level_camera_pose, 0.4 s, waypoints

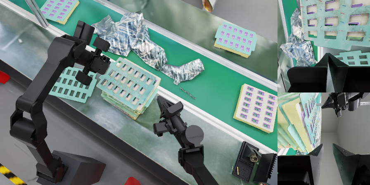R 93 646 241, -51 0 86, 0 -100 0, 21. L -149 657 399, 28 91 31, -48 41 -78, 0. Camera 855, 2 92 39, 100 -2 0
R523662310449500586500400500021 L463664350528591531452541422000

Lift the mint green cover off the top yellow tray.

R523661310450500586500400500020 L460667353530590530451542424000
